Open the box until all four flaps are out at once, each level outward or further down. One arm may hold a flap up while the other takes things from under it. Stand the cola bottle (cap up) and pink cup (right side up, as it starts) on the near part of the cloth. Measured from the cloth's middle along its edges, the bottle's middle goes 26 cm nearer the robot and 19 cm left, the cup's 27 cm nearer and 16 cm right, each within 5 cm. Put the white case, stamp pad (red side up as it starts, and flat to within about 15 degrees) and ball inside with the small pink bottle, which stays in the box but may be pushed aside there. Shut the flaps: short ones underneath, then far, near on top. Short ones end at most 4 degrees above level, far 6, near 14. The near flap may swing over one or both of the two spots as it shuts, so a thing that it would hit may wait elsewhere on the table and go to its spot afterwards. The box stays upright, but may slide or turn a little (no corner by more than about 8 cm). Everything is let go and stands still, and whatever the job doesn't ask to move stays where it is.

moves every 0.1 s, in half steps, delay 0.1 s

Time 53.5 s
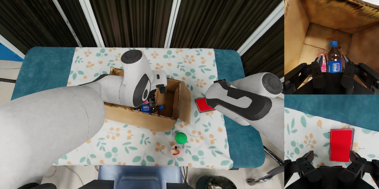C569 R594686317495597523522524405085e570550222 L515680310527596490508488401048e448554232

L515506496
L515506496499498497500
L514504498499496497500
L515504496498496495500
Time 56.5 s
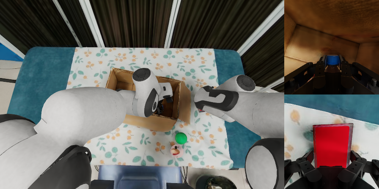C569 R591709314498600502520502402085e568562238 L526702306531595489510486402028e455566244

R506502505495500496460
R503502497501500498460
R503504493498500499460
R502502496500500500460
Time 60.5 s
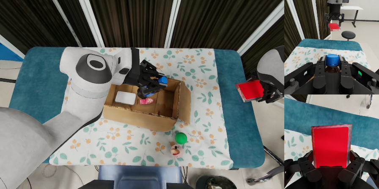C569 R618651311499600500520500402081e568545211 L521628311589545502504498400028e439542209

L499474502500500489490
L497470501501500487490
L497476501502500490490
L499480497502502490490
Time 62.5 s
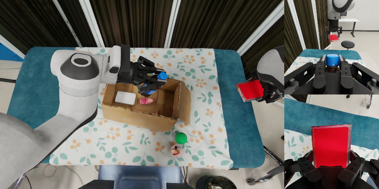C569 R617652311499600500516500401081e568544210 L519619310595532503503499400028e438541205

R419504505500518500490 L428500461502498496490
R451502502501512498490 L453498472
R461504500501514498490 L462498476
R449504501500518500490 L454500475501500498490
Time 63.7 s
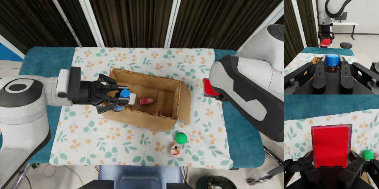C569 R581653313500600500481500402081e561542206 L487619294596527505505500400028e437539188

R421504504500520500490 L431502462500498496490
R446504504500512500490 L453498472
R462502502500512500490 L463504475
R453502503500518500490 L455508473501500498490
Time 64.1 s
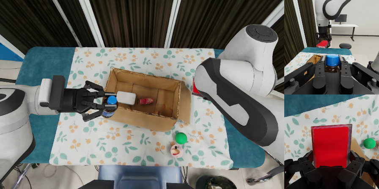C569 R570654314500600500470500405081e559542205 L477619288597525506506500400028e436539185

R423504505500520500490 L431510462
R444504503500512500490 L453506472
R461504504500512500490 L464510477499500497490
R454506505500518500490 L459516475
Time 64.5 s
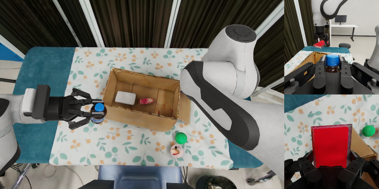C569 R558654314500600500459500409081e557542206 L467620283597523507507500400028e435539184

R422506507500520500490 L435524464500500496490
R445506506500512500490 L454516475
R460504506500514500490 L465518480502500496490
R453504507499520502490 L460526477
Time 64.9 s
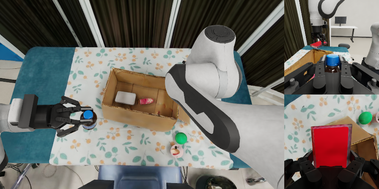C569 R546655315500600500448500415081e555543207 L457624278597521508508500400028e432539186

R422506507499520502490 L441536466500498496490
R445504506500512500490 L458522477
R458504505498512499490 L467524481500502496490
R451502506500518500490 L462530478
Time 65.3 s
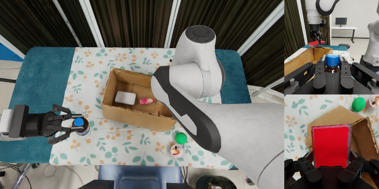C569 R535656316500600500438500421081e553543209 L448630273598519509509500400028e428539191

R422506507500520500490 L443542470500500496490
R446504504500512500490 L462528478
R460504506498512499490 L469524482502500496490
R452504509497518501490 L462528478
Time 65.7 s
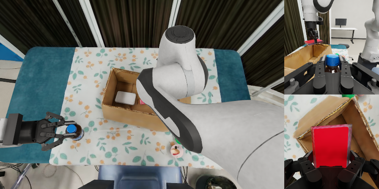C569 R523656316500600500429500429081e550545211 L440636268598517510510500400028e423540197

R422506507497520501490 L442542467500500496490
R446506504500512500490 L462528478
R458502505500512500490 L468524483502502496490
R451502506500518500490 L463530479502500496490
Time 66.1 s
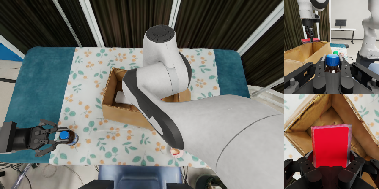C569 R511657317500600500422500438081e547546215 L431643264598515510510500401028e416542203

R422504507500520500490 L445542466
R446506502498512499490 L461530476
R458504505498512499490 L466522483501502498490
R451502506498518499490 L462526478502502496490
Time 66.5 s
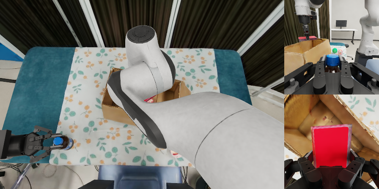C569 R500658318500600500415500448081e543548218 L422650259598513511511500401028e409546209

R427506506500520500490 L449540468
R446506504500512500490 L462530476500500496490
R469504506500510500490 L475518487
R473500506497512501490 L480514486501502498490
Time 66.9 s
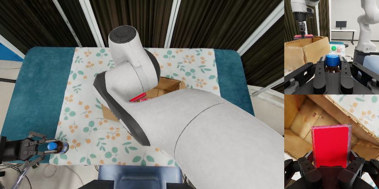C569 R488658319500600501410500457081e540551221 L414656255599511512512500401028e403550214

R462502502497510501490 L473520481
R466504502498506499490 L477518483500500496490
R479504504500506500490 L485510489
R486502502 L489508491
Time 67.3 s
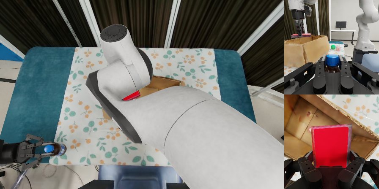C569 R482659319500600500407500463081e538552222 L410659252599510512512500401028e399552216

R486502502500504500490 L489508491
R483502503500506500490 L489508491
R483502503 L491508491501500498490
R484502502497504501490 L491508491
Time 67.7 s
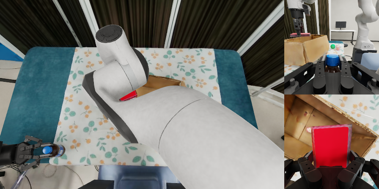C569 R479659319500600501406500466081e537553223 L407661251599510512512500401028e397553217

R491502500 L493506492
R495502502 L495500496
L501498498
hold
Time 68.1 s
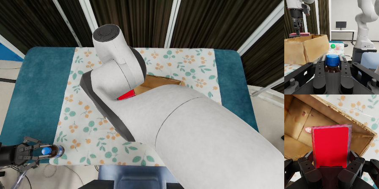C569 R478659319500600500406500467081e536553224 L406662251599510513513500401028e396554218

L502500496
L502500496
hold
hold
hold
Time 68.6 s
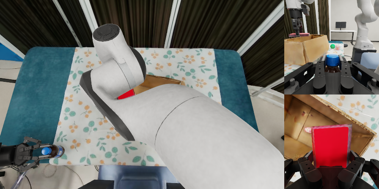C569 R478659320500600500406500467081e536554225 L406662250599510512512500401028e396555218

hold
R500530500 L525500498502500486490
R499560502500504500490 L552498497503500473490
R498558504 L548504500502500477490
R500554504 L539506502501500483490
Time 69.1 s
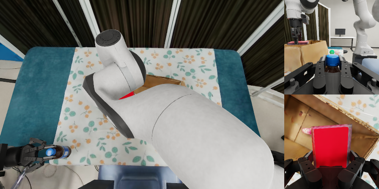C569 R477669320500600499405499469081e535556227 L415662249599495512512499401028e394558221

R504550502 L534492502504498482490
R504562502 L544494500504498477490
R501572503 L527506499500498489490
R500564504 L504502502
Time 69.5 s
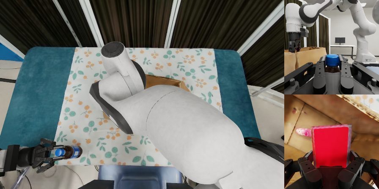C569 R478681320499600499405499469081e532560231 L422662249598483512512499401028e392561225

R501558503e473522512 L492494503
R501564503e470526513 L497496501
R497566501
R499550502
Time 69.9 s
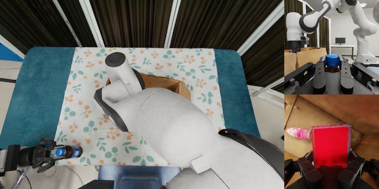C569 R477694319500600499405499468081e528565235 L421661249598484513513500401028e391561225

R504540506
R502532505
R499530502
R499524502
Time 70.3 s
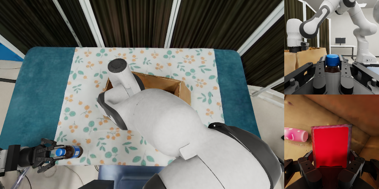C569 R478702320500600499405499469081e527569238 L421661249598484513513500401028e391561225

R499506502
R502504501e487502494
R502504501501500498514e487502494
R502504501
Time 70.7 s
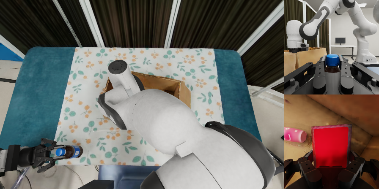C569 R478702320500600499405500469081e526570238 L421661249598484513513500401028e391561225

R502504501
R502504501
hold
hold
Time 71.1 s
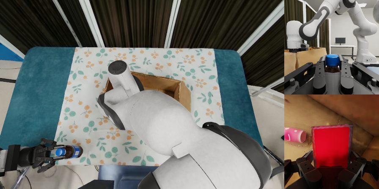C569 R478703320500600499405500469085e525570238 L421661249598484513513500401028e391561225

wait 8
R501476498
R501454498
R501432498
R502428496
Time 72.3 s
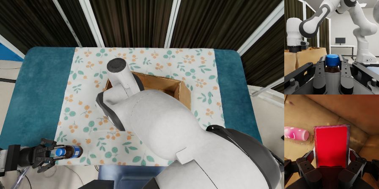C569 R478694320500600500405500469085e526567235 L421661249598485513513500401028e391561225

R501438498
R502438496
R499434497
R499428497
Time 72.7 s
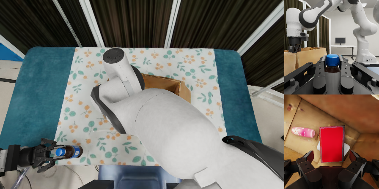C569 R478681320500600500405500469085e529561230 L421661249598485513513500401028e391561225

R501454498
R504458500
R507452499
R507426499
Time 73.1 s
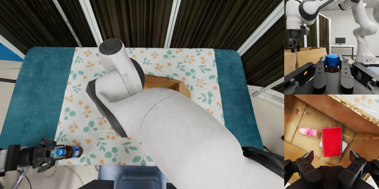C569 R478670320500600500405500469085e532557226 L421661249598485513513500401028e391561225

R506448496
R528472497
R549480498e514484478
R564460498
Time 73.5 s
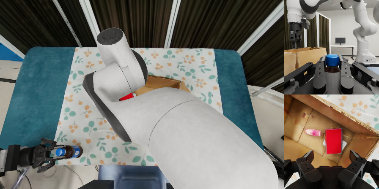C569 R484661320501600500405501469085e535553222 L421661249598485513513500401028e391561225

R534466493
R532482493
R547488497
R571474499
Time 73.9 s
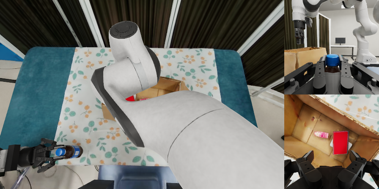C569 R493656319501600499405501469085e539549217 L421661249598485513513500401028e391561225

R546476496
R536482492
R544484496
R570472496
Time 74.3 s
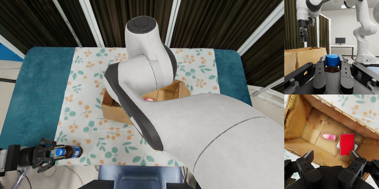C569 R503651318501600500405501469085e543546213 L421661249598485513513500401028e391561225

R548476495
R538482493
R546482496
R570470496
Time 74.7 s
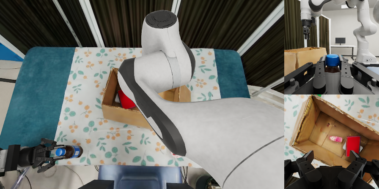C569 R514646317501600500405501469085e548544209 L421661249598485513513500401028e391561225

R548476495
R536484494
R544484496
R570472496
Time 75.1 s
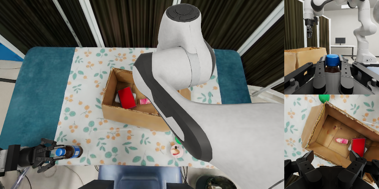C569 R525642317501600500405501469085e551542205 L421661249598484513513500401028e391561225

R548476495
R537482495
R543482497
R570470496
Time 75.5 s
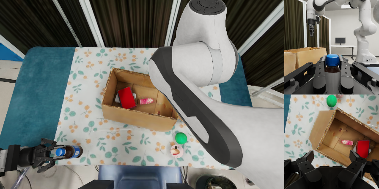C569 R535637316501600500405501469085e555541202 L421661249598484513513500401028e391561225

R548476495
R537482495
R545484498
R570472496
